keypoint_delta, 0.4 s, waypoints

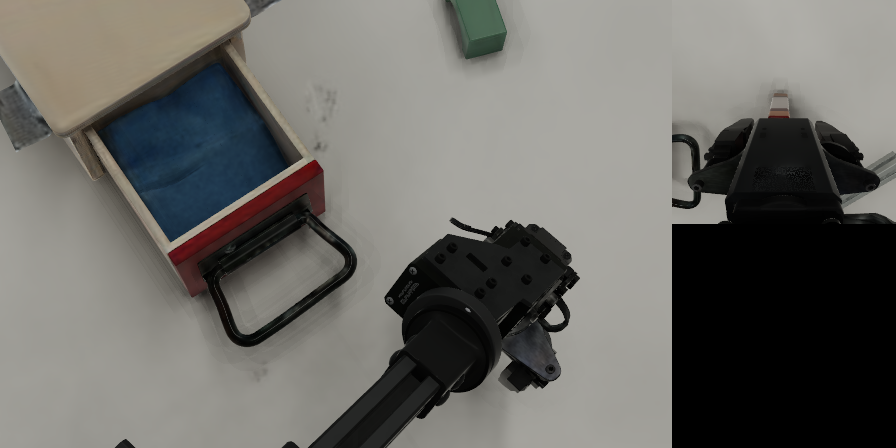R 93 697 137, 1 100 1, 71 0 -71, 56. Camera 766, 0 96 29, 100 0 0

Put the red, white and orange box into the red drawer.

R497504499540500460460500539
